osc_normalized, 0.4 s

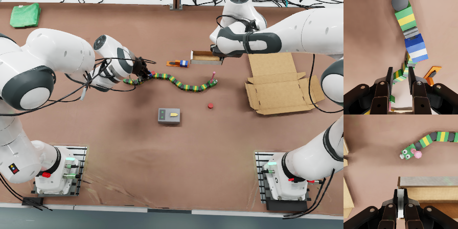R 498 -239 173, 0 -4 -100, 6 100 -4, 10. L 445 124 85, 12 -43 -89, 99 13 7, 26. Camera -142 -15 1094, 35 1 -94, 2 -100 -1

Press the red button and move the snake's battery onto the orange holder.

[0.191, -0.166, -0.158, 0.000, -0.008, -0.018, 0.99, 0.066, 0.030, 0.001, -0.063, 0.036, 0.222, 0.40]
